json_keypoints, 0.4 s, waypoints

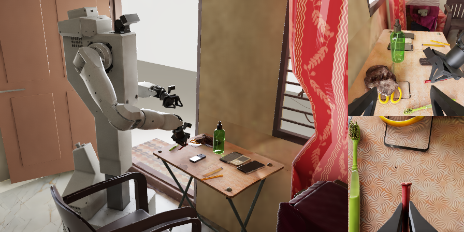R 451 67 41, 12 48 -87, 97 -24 -1, 8. L 347 233 229, 87 -42 -27, -43 -90 1, 62. Camera 1027 -1642 889, -33 88 -34, 94 35 0
{"right": {"points": [436.9, 9.4, 145.8, 437.3, 70.1, 41.4, 464.0, 63.4, 41.2]}, "left": {"points": [243.1, 283.8, 261.2, 329.4, 196.5, 229.3, 364.8, 270.4, 228.4]}}

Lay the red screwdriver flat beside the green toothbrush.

{"right": {"points": [436.4, 27.5, 138.2, 438.8, 88.3, 34.3, 459.7, 83.7, 34.2]}, "left": {"points": [243.1, 283.8, 261.2, 329.3, 196.4, 229.4, 364.8, 270.3, 228.4]}}
